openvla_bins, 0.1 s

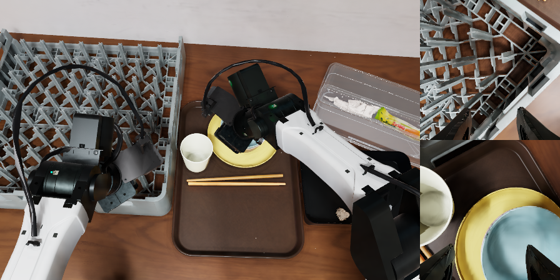R 43 -26 825, -32 6 94, 57 -78 24, 54. L -175 72 714, 3 6 100, 54 84 -6, 34. Camera 846, 1 -46 -89

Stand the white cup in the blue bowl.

121 129 121 119 123 119 186 128 128 128 128 128 128 96
